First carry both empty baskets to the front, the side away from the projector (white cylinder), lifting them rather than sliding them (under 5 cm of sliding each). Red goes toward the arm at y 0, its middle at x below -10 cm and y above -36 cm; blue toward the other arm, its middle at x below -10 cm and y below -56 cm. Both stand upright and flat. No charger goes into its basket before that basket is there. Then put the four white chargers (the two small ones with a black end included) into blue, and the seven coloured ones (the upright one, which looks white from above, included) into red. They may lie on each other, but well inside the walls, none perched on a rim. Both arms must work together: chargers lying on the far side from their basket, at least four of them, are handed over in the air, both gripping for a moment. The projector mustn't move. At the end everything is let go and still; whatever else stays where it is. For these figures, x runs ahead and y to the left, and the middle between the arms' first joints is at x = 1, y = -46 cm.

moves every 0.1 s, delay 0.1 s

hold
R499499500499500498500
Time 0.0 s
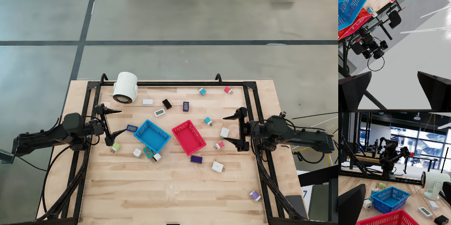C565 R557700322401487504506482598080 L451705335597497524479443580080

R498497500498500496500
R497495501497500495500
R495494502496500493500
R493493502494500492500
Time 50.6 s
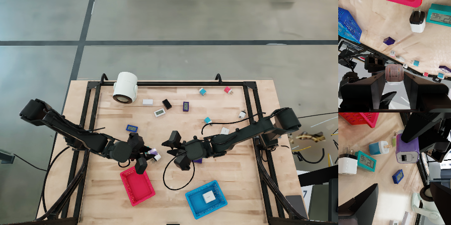C565 R495721309415548521461415536054 L484721302583556508467537587028

L501506483511516508490
L501505483511516507490
L500506484511516506490
L499506484510517506490
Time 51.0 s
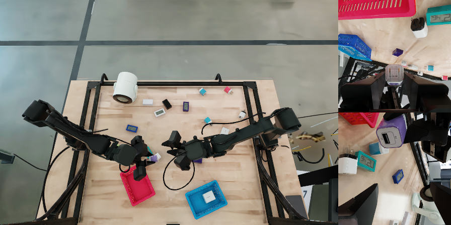C565 R496721309415548521461415536054 L484724295577564499485520597028

L499505483510517506490
L498505483510517506490
L498505484510517506490
L497505484509518505490
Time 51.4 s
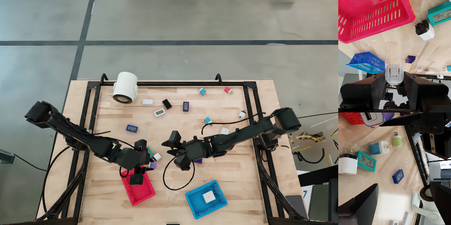C565 R496721309415548521461415536054 L483726288570571490507507600028

L497505484509518505490
L496505484509518505490
L495505484509519505490
L495504484507519504490
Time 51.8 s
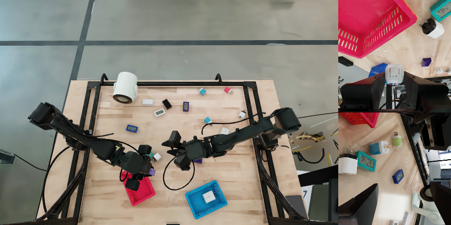C565 R496721309415548521461415536054 L481729282561577483532496595028

L494504484507519504490
L494503484507519503490
L493503484507520503490
L493503484506520503490
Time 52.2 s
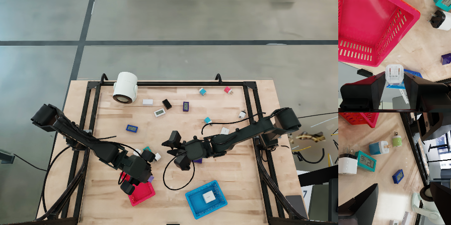C565 R496721309415548521461415536054 L478731275551583475556490582028

L493503485505520503490
L492503485505519503490
L491503485505520503490
L491507485504520502490
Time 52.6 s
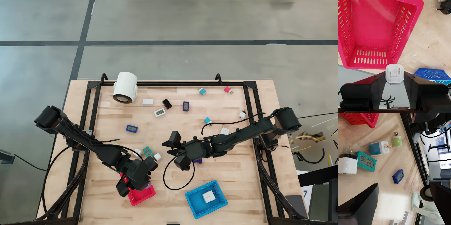C565 R496721309415548521461415536054 L474732269539587469577488563028

L491512486503519502490
L495523491502512501490
L498531496501506500490
L500531500
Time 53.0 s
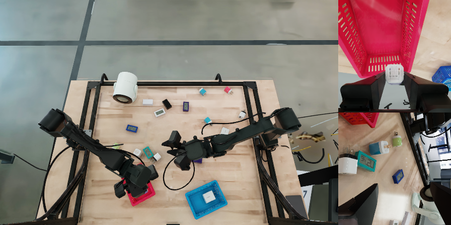C565 R496721309415548521461415536054 L471739265529589464589488545028

L500526500
L501516500
L500512500
L500506500500500500514
